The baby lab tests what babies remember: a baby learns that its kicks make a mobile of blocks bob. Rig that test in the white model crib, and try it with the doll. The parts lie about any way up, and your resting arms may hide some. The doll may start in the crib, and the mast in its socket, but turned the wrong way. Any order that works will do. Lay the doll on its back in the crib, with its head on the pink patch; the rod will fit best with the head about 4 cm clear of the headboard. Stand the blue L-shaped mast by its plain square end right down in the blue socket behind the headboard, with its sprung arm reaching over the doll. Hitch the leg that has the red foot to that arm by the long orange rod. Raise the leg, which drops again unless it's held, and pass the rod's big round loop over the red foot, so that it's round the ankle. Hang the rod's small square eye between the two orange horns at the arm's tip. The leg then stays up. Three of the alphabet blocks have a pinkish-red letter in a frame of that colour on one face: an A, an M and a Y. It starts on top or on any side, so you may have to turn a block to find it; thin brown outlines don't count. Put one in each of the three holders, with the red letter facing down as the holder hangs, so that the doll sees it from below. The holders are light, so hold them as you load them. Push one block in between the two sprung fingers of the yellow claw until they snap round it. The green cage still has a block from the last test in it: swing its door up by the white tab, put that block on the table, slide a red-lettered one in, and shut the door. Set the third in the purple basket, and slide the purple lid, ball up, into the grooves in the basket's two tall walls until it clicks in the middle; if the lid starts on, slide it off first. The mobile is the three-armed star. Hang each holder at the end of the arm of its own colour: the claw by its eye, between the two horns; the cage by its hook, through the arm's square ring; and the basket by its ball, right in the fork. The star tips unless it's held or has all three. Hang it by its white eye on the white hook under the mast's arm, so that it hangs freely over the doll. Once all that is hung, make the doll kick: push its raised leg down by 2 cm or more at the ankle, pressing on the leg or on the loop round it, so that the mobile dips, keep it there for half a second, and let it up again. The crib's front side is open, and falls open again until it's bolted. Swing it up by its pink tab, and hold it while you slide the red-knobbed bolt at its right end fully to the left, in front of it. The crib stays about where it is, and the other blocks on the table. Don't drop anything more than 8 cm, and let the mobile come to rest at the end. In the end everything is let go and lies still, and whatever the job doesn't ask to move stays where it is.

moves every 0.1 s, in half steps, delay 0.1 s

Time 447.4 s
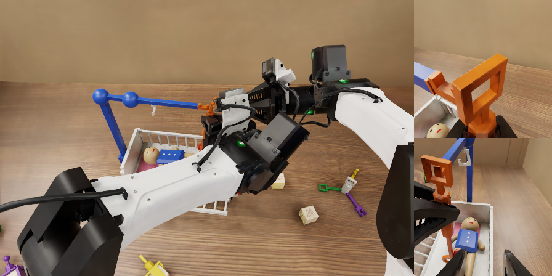C553 R510617361403520511510493599026 L494618355453523585588516544013

L473508496494500490490
L477508493494500495490
L477508493495500496490
L477508493495500497490
